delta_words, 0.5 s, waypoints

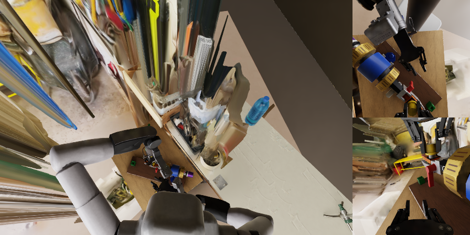R -109 1177 225, -85 13 51, 52 33 79, 28. L -111 1075 300, -3 99 -13, -84 -10 -54, 20. Camera 1202, 1 88 47, 100 -1 0

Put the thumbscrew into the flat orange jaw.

R tipaway 0 close 1 L left 2 away 1 cw 20 tipright 3 close 20
